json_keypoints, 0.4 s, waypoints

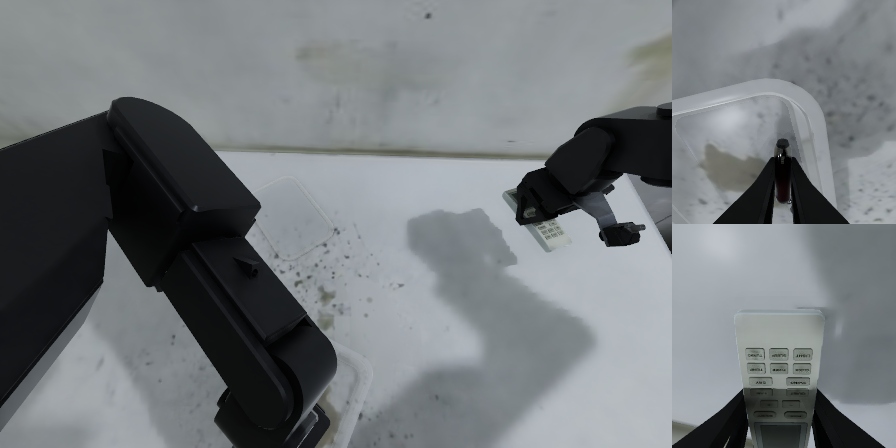R 484 -304 82, 0 -1 -100, -33 94 -1, 43. L 204 87 18, -1 -1 -100, 64 77 -1, 11. Base. Camera 220 27 500, 50 -1 -86, 0 -100 1
{"right": {"points": [483.5, -303.2, 201.8, 494.0, -334.2, 82.1, 473.1, -274.8, 81.5]}, "left": {"points": [205.1, 88.2, 137.8, 214.4, 99.1, 17.7, 194.4, 75.1, 18.0]}, "base": [0.0, 0.0, 0.000]}

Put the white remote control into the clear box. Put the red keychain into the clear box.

{"right": {"points": [483.3, -303.3, 201.7, 486.8, -313.8, 81.8, 480.1, -295.0, 81.7]}, "left": {"points": [205.2, 88.3, 137.4, 219.0, 105.5, 17.2, 189.4, 69.9, 17.6]}}
